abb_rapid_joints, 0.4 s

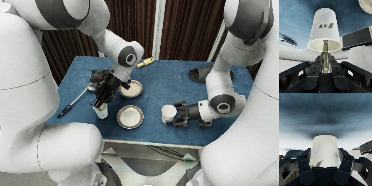R joints 12 19 -16 -159 90 115 -41, 300 -100 36, 8 86 -50, -100 9 0, 59. L joints 8 19 -26 -133 26 95 -39, 304 242 108, -61 56 -57, -67 -74 0, 9. Camera -149 17 746, 64 4 -77, 6 -100 0
T_ROB_R: MoveAbsJ [12.2,18.6,-16.2,-158.9,90.4,114.8,-41.0], vmax, fine, tool0;
T_ROB_R: g_MoveTo 59.3;
T_ROB_L: MoveAbsJ [8.4,19.2,-25.6,-133.4,26.4,95.0,-38.8], vmax, fine, tool0;
T_ROB_L: g_MoveTo 8.8;

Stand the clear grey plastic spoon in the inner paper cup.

T_ROB_R: MoveAbsJ [12.2,18.6,-16.1,-158.9,90.4,114.8,-41.0], vmax, fine, tool0;
T_ROB_R: g_MoveTo 85.0;
T_ROB_L: g_MoveTo 25.6;
